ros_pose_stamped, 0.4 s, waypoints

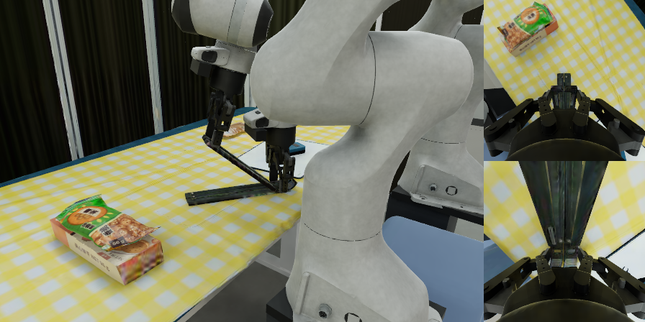R 295 -16 17, -1 0 -100, 85 -52 -1, 58. L 382 127 156, 14 23 -96, 85 -53 0, 55. Camera -184 667 412, 61 -69 -38, -75 -66 0
right_pose: {position: {x: 0.2954, y: -0.0156, z: 0.0171}, orientation: {x: -0.873, y: -0.488, z: 0.003, w: 0.002}}
right_gripper: {position: 0.0576}
left_pose: {position: {x: 0.3820, y: 0.1268, z: 0.1558}, orientation: {x: -0.866, y: -0.481, z: -0.120, w: 0.068}}
left_gripper: {position: 0.0546}

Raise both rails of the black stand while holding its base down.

right_pose: {position: {x: 0.2948, y: -0.0170, z: 0.0195}, orientation: {x: -0.873, y: -0.487, z: 0.003, w: 0.002}}
right_gripper: {position: 0.0850}
left_pose: {position: {x: 0.3809, y: 0.1265, z: 0.1552}, orientation: {x: -0.866, y: -0.482, z: -0.116, w: 0.067}}
left_gripper: {position: 0.0217}
